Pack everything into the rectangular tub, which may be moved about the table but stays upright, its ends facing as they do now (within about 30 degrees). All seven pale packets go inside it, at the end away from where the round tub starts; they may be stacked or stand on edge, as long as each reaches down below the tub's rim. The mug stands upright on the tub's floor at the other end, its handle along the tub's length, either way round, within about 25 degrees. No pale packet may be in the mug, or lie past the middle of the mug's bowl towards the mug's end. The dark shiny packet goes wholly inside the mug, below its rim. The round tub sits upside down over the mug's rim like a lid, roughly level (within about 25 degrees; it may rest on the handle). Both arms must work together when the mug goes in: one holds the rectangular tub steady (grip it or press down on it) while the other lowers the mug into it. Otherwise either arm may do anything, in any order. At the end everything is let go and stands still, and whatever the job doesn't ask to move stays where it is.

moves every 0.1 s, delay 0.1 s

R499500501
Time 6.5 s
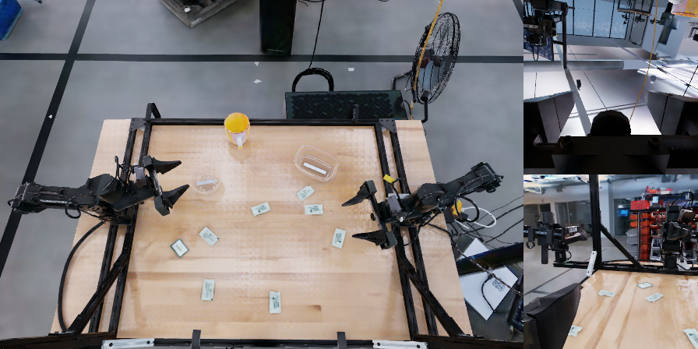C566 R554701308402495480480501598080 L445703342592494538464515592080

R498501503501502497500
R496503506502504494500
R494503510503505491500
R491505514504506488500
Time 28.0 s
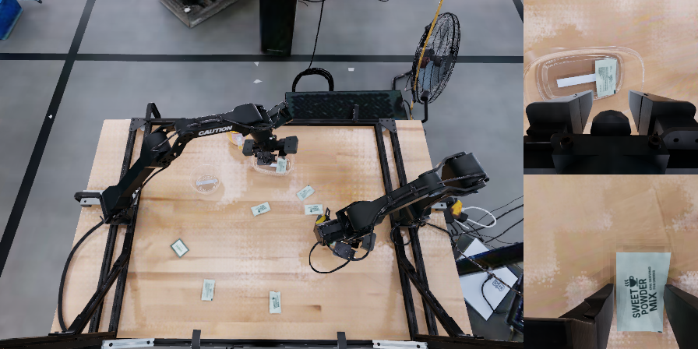C566 R560755307500600503406499533033 L513740373536593495592464486042

R500484500 L497486500500500500511
R500485500 L497486500
R499491500 L498492500
R499497500 L499498500
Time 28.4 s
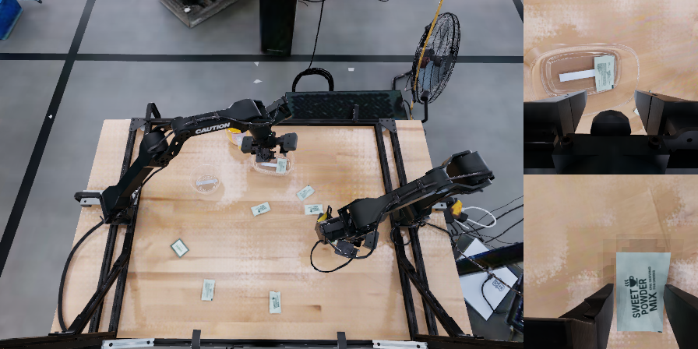C566 R561749307500600503406500534033 L512735373536593495592464486054

hold
hold
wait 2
L501500495
L503503480498500502500
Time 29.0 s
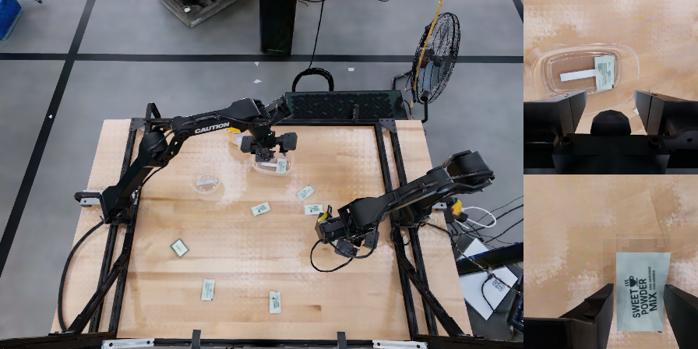C566 R560749307500600503406499534033 L512735373536593495592464486054

L504505460496500504500
L503507440495500505500
L498511423495500507500
L492512412496499508500
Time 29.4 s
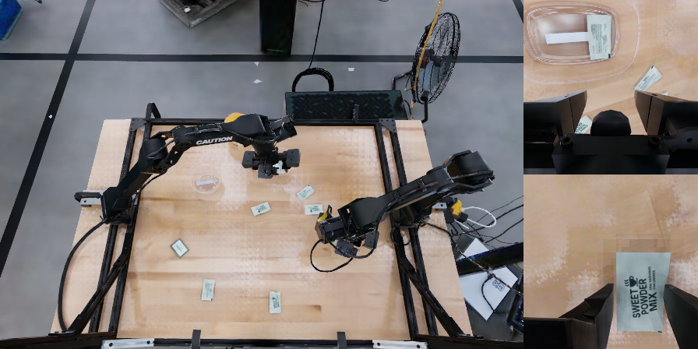C566 R560749307500600503406499534033 L512737355530595491594469487054

L483513405496499510500
L473514401497499511500
L462514401498499511500
L452515407500498511500
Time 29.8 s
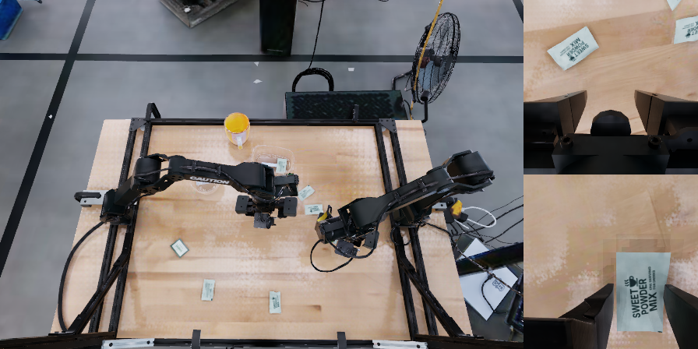C566 R560749307500600503406499534033 L504742317517598488598482488054

L445515416502498510500
L441514427503498509500
L439512437504499507500
L441511450505499506500
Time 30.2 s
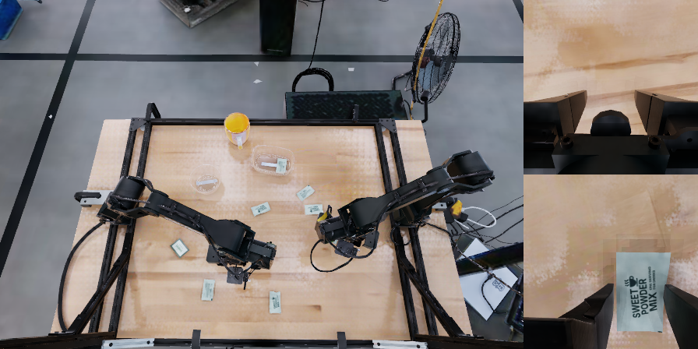C566 R560749307500600503406499534033 L481747284504600492599495490054

L447510462505498505500
L456508473504498503500
L466506482503499502500
L480503490
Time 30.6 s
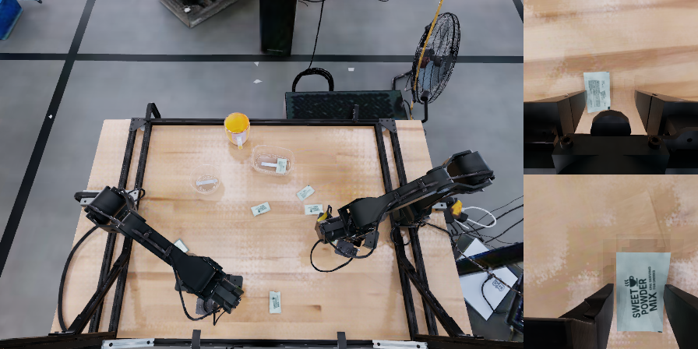C566 R560749307500600503406499534033 L461750270498600499600501491054

L493501497
hold
hold
hold
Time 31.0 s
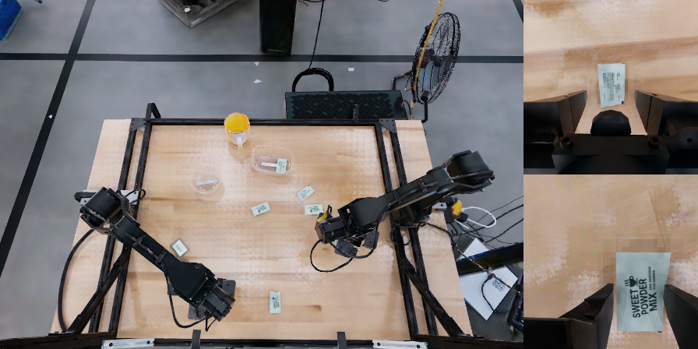C566 R560749307500600503406499534033 L457750268498600500600502491054

hold
R498499500
R491496503
R480492508500499500500
R469489513500498500500
R462487519500497500500
R457485526500496500500
